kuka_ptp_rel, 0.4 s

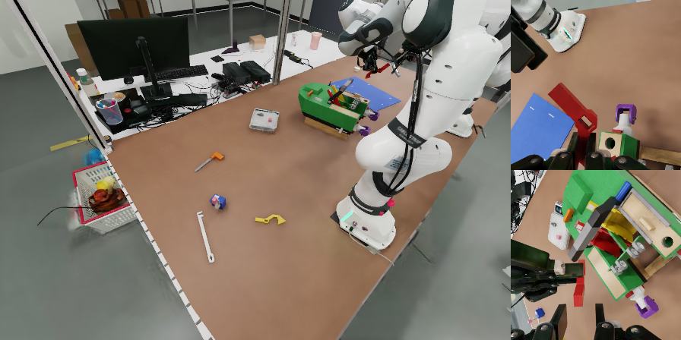R joints 34 -26 26 -145 30 164 69, 295 -37 396, 39 59 -71, -38 -60 -70, 30. L joints -41 4 1 -113 -50 114 148, 354 21 337, -38 -60 -71, -37 80 -48, 10. Camera -50 1170 752, 47 -48 -74, -66 -75 7

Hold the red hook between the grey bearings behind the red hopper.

R: PTP_REL {A1 -1.24, A2 4.20, A3 1.61, A4 1.32, A5 -0.81, A6 3.04, A7 0.22}
R: GRIP(30.0)
L: GRIP(0.0)
